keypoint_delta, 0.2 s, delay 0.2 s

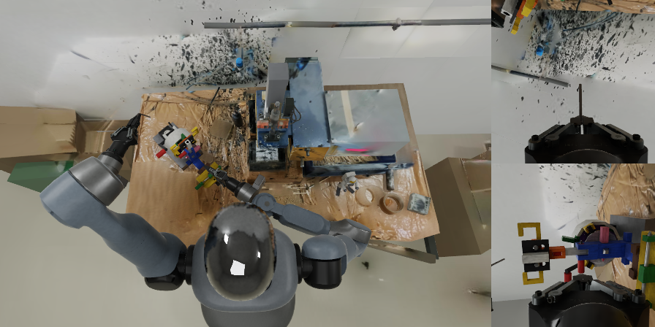R -178 1059 393, -81 13 58, 9 99 -9, 0. L -381 831 497, 27 16 95, -94 25 22, 4. Camera 1283, -1 93 36, 100 1 0

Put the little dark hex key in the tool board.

R500500500500500500500500500 L512493501525507491516512489
